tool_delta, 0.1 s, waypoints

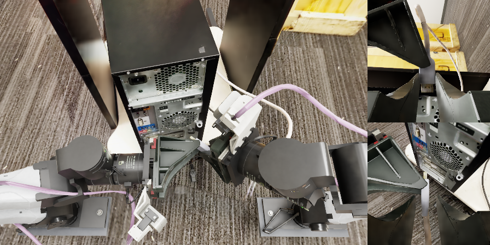R 50 454 163, -71 43 56, 63 3 77, 28. L 22 468 165, 100 -1 3, 1 100 -9, 21. Camera 895, 1 90 43, 100 -1 0

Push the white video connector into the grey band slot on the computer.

R500499501500500501497 L500501500500499500479
